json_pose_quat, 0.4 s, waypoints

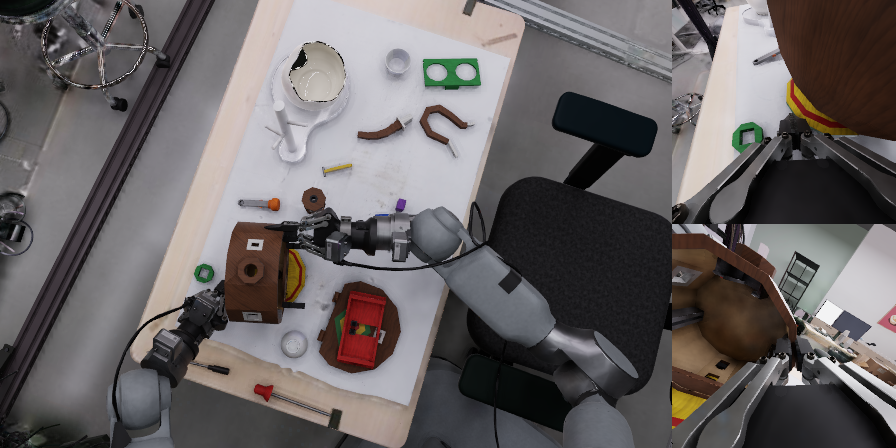R 554 -247 161, 82 57 0, 50 -71 50, 8. L 577 -125 9, 13 -75 -65, -98 -17 0, 0. Camera 399 -233 1037, 8 -11 -99, -78 -62 1
{"right": {"position": [0.554, -0.247, 0.161], "rotation": [0.030, -0.597, -0.381, -0.705], "gripper": 0.008}, "left": {"position": [0.577, -0.125, 0.009], "rotation": [0.269, 0.695, -0.584, 0.322], "gripper": 0.000}}

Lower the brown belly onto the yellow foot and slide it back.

{"right": {"position": [0.558, -0.245, 0.160], "rotation": [0.036, -0.598, -0.379, -0.705], "gripper": 0.000}, "left": {"rotation": [0.266, 0.699, -0.578, 0.326]}}
